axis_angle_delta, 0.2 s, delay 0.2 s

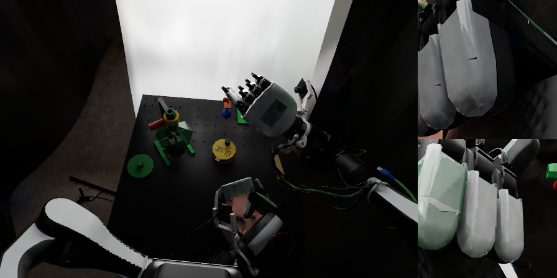R 547 -51 237, 34 78 -53, -1 -56 -83, 30, tips 38 100 70, 40 44 75, 24 75 5, 40 72 -8, 55 71 -20. L 380 -76 100, 86 31 -41, 37 -93 8, 71, tips 15 -120 83, 15 -24 86, 14 -73 18, 31 -74 7, 48 -74 -3. Camera 138 -16 740, 51 3 -86, 7 -100 1

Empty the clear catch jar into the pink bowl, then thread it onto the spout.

right position: 0.0 0.0 0.0; gripper: 3.6; thumb: 0.0 -0.1 0.0; index: 0.0 0.0 0.0
left position: 3.0 3.8 4.5; rotation: -0.47 0.88 0.07 17.2; gripper: 2.7; thumb: 0.0 0.0 0.0; index: 0.0 0.0 0.0
